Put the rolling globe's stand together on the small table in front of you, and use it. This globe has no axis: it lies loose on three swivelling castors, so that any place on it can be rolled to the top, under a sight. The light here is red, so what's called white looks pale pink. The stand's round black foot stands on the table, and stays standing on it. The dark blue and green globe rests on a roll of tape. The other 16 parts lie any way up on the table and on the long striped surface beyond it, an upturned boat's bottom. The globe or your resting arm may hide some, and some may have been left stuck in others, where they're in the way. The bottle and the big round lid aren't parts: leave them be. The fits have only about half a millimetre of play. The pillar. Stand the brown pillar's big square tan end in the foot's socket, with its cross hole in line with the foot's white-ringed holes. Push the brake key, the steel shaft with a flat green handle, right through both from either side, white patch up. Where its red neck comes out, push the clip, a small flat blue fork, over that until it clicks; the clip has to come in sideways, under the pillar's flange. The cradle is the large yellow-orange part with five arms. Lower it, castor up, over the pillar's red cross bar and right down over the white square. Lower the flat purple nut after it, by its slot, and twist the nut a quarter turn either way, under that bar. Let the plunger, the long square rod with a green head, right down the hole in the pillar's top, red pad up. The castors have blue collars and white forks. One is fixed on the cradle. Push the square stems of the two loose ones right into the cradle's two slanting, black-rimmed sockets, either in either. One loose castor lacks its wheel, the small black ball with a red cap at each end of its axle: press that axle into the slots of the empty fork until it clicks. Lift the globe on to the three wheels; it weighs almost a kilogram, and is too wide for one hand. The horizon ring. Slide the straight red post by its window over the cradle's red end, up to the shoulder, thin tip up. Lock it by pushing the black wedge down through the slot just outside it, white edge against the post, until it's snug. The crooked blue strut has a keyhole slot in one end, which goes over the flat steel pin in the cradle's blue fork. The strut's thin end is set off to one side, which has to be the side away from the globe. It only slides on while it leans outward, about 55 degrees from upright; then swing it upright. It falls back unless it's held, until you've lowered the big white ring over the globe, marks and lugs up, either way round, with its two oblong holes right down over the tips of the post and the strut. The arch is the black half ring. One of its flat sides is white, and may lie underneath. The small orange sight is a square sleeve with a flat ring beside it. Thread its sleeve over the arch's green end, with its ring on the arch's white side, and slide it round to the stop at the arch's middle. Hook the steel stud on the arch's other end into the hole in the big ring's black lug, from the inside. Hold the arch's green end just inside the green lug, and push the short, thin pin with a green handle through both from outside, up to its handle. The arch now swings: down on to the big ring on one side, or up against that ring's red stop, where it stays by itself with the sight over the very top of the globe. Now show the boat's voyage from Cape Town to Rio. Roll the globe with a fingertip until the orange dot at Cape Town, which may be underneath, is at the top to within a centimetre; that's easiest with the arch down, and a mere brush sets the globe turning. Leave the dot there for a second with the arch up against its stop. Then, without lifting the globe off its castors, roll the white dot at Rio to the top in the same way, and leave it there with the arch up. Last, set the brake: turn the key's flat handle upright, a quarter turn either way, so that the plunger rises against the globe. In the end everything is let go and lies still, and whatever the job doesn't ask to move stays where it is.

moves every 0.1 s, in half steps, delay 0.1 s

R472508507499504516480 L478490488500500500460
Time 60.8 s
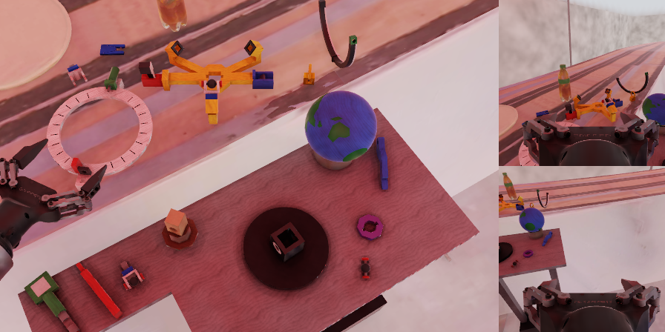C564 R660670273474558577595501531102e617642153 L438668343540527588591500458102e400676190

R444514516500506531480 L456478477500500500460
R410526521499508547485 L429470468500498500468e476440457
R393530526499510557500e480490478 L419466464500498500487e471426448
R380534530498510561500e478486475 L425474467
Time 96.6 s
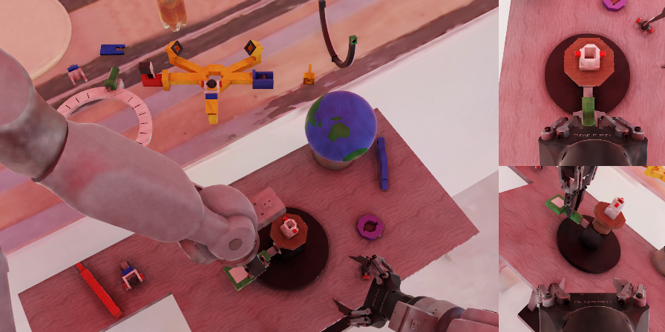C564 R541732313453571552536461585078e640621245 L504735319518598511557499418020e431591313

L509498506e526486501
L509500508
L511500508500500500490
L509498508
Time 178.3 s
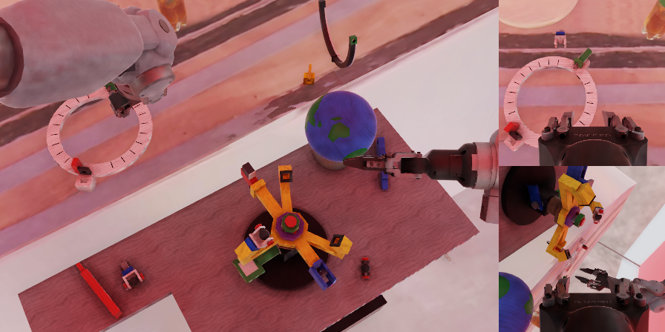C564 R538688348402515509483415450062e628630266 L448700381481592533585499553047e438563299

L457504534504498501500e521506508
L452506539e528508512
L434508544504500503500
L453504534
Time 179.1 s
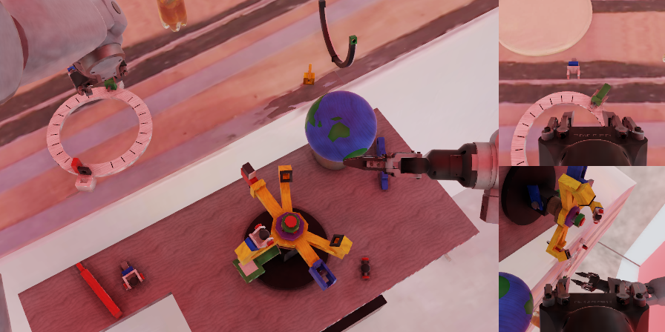C564 R538688348402515509483415450062e628630266 L429703396480591536585499552047e441569304

L462504527e514516513
L466504526502502500500e522518514
L462502527
L470502521
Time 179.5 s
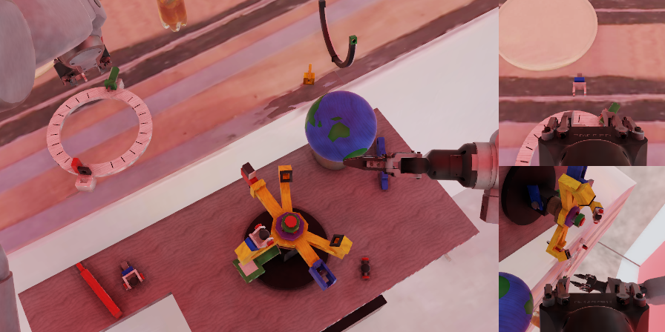C564 R538688348402515509483415450062e628630266 L421704401479591537586498552047e442573307

L476502518
L479502512e515510507
L484500511502500500500e521508506
L486500509
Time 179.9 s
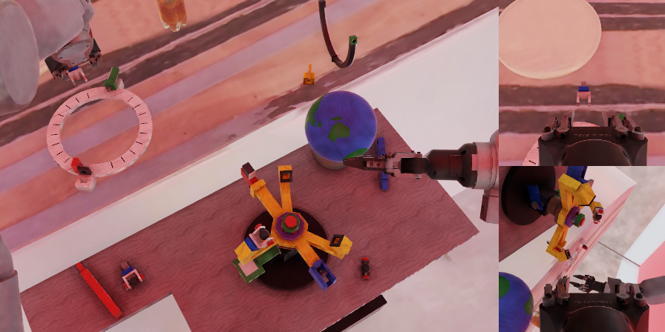C564 R538688348402515509483415450062e628630266 L417705405479590538586498552047e443576308

L486502509
L488502510
L484500507
L491500504
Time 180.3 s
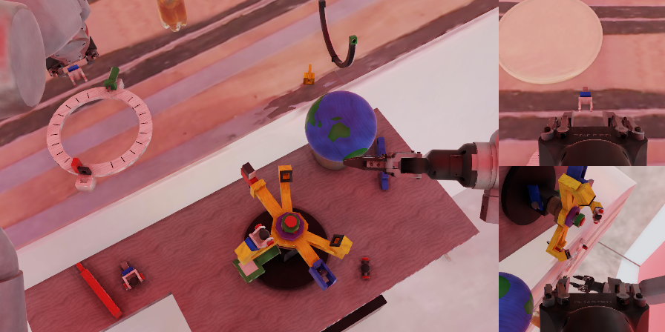C564 R538688348402515509483415450062e628630266 L415705406479590538586498551047e444577309

L496500501e510502502
Le512500502
hold
hold
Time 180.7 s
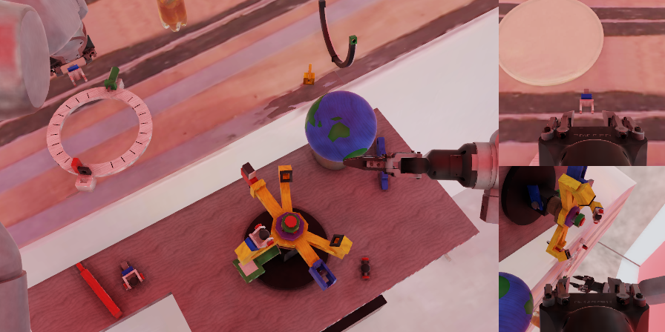C564 R538688348402515509483415450062e628630266 L414705407479590538586498551047e445578310

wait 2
L495522507
L491542513
L491536506
L494526511
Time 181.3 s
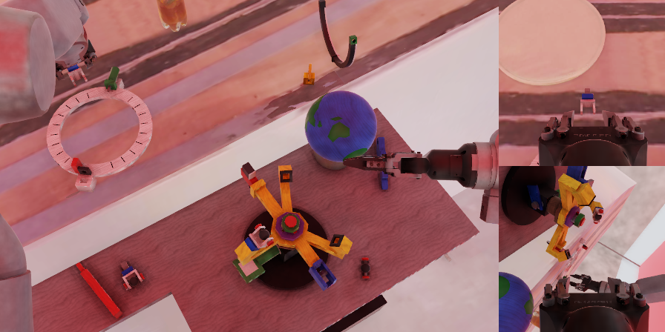C564 R538688348402515509483415450062e628630266 L413710408479590538586499551047e444582312

L495522517
L494526511
L494520509498498498500
L497512507e509520508
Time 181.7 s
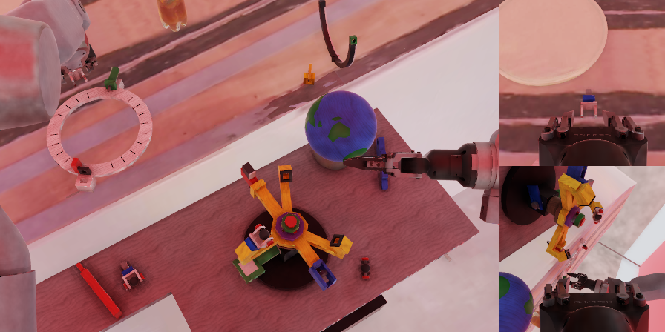C564 R538688348402515509483415450062e628630266 L412715410479590537586499551047e444587314

L495510507e511516506
L495510507
L495514507
L495514505
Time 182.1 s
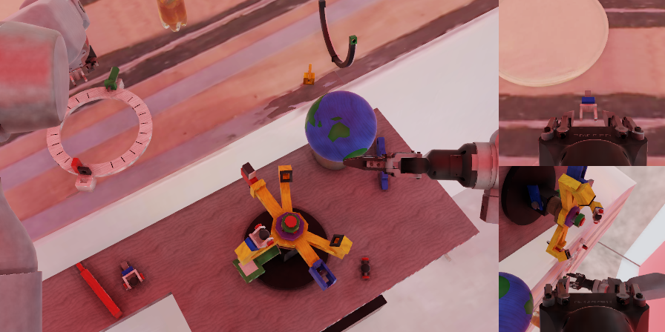C564 R538688348402515509483415450062e628630266 L411717411479591537585498552047e445590315

L497510504
L500504502500500500460
L500500502500500500460
L500500500500500500464
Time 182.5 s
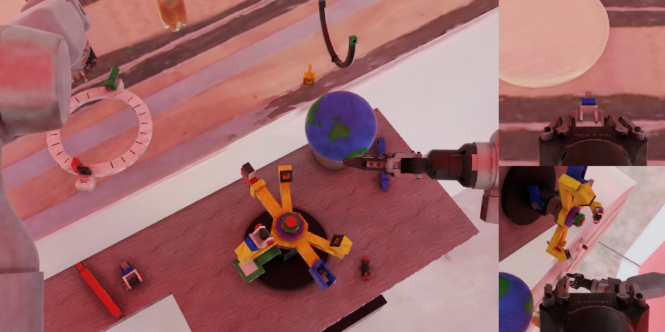C564 R538688348402515509483415450062e628630266 L411719412479591537586498552032e445592315

L500500500500500500473
L500502500500500500473
L500502500500500500473
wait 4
L501472496
L503444493
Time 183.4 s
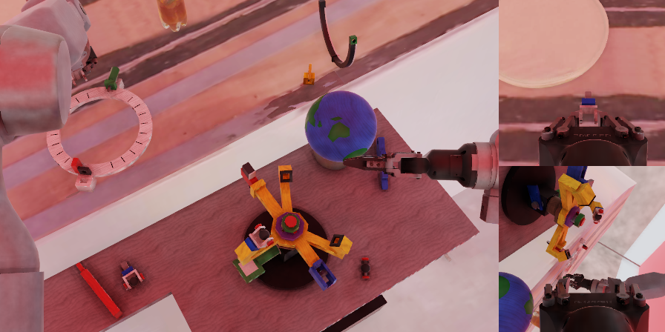C564 R538688348402515509483415450062e628630266 L411718412479591537586498552027e445591315

L515432487
L529442475498504500490
L552456455494508499490
L566460446492508498490
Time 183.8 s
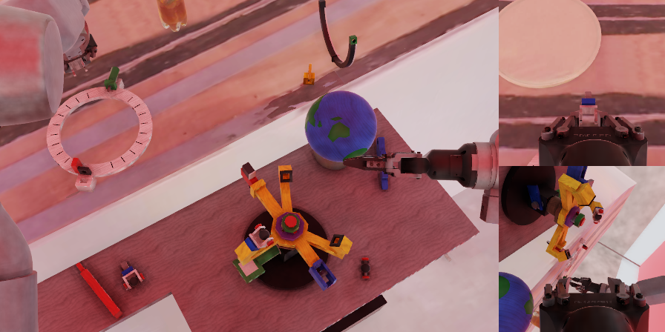C564 R538688348402515509483415450062e628630266 L416707409480591537587498550027e447581311

L586462433490510498490
L594462427488510498490
L598460423488512498490e503430454
L596458425490512498490e485434452
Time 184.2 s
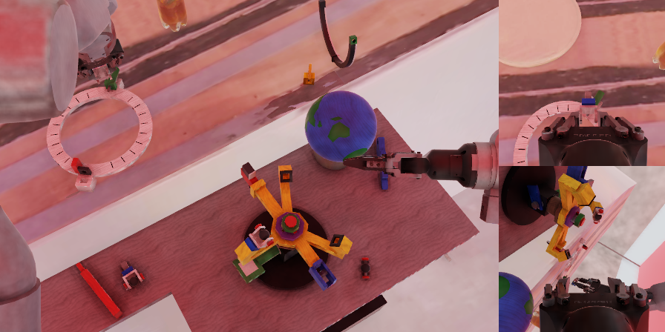C564 R538688348402515509483415450062e628630266 L431699399483593534589500545027e454569305

L600460428491512494490
L600462428491512496490
L598468423490512498490e494458460
L600474424490512498490e478466465
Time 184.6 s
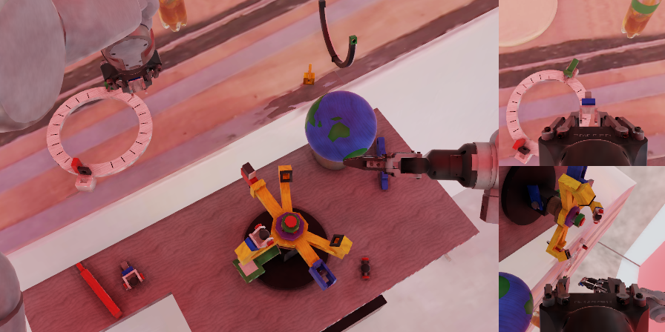C564 R538688348402515509483415450062e628630266 L453690383488595528593501536027e454557295

L603488422489512496490
L607496423489514496490
L602508424490514498490e495494493
L600516424490512498490e485504505
